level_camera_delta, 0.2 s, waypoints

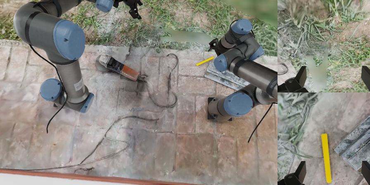R 466 1051 446, -5 100 -7, 35 -5 -94, 88. L 19 969 702, 50 87 -4, 7 0 100, 87. Camera 1122, 1 98 21, 100 -1 0

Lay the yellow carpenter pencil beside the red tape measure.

R470501493507493495500 L500500500500500500501
